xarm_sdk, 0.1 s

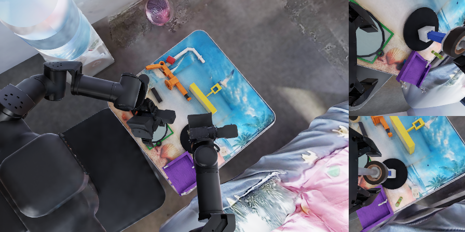R 441 -153 144, 2 1 -100, -52 -85 -2, 76. L 305 -47 60, -12 -63 -76, -79 -41 46, 105. Camera 313 -153 1497, 7 9 -99, 78 -62 0
right.set_servo_cartesian([440.7, -152.7, 143.8, -178.9, -0.7, -31.3])
right.set_gripper_position(615)
left.set_servo_cartesian([305.3, -47.5, 60.3, 149.1, -27.1, -47.6])
left.set_gripper_position(850)

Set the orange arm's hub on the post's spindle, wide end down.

right.set_servo_cartesian([440.1, -152.1, 146.1, -178.9, -0.6, -31.2])
right.set_gripper_position(618)
left.set_servo_cartesian([309.1, -44.1, 60.4, 149.6, -26.6, -46.5])
left.set_gripper_position(809)
